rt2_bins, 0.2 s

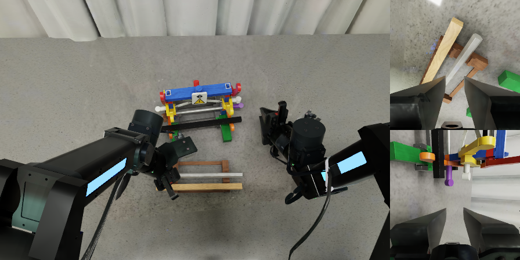R 443 -174 99, 85 23 -48, 49 2 87, 26. L 312 80 73, -2 -33 -94, 92 37 -15, 23. Camera 148 36 761, 37 -4 -93, -9 -100 0

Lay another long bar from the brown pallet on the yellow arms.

0 128 128 128 128 128 128 175 125 117 127 139 122 101 184
